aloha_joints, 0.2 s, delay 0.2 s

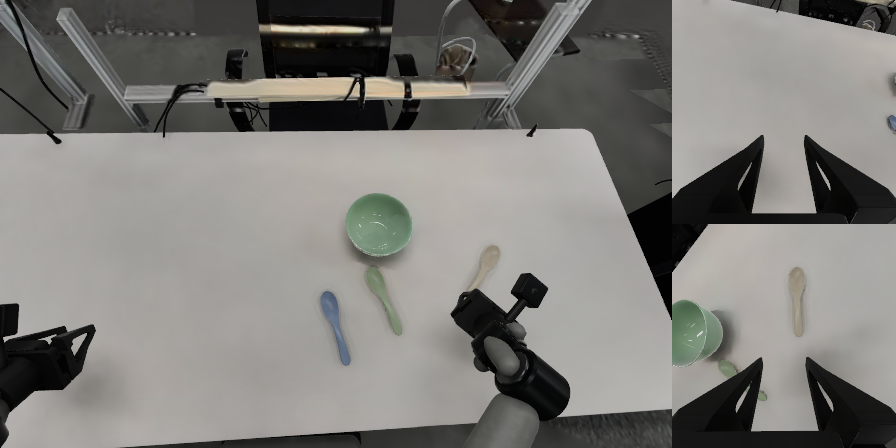R joints -7 -6 40 -90 6 63 0, 551 -405 115, 53 -15 -83, -60 -76 -25, 53. L joints 16 19 18 -125 21 66 -12, 517 299 165, 67 -12 -73, 1 -99 17, 49. Torso joints 720. Base. Camera 449 -110 772, 39 -5 -92, -3 -100 4
[0.274, 0.339, 0.317, -2.181, 0.366, 1.160, -0.208, 0.55, -0.125, -0.102, 0.704, -1.568, 0.102, 1.107, -0.008, 0.59, 0.720, 0.000, 0.000, 0.000]

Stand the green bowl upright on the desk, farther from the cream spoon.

[0.274, 0.339, 0.317, -2.181, 0.366, 1.160, -0.208, 0.55, -0.125, -0.101, 0.703, -1.568, 0.102, 1.107, -0.008, 0.59, 0.720, 0.016, 0.011, 0.000]
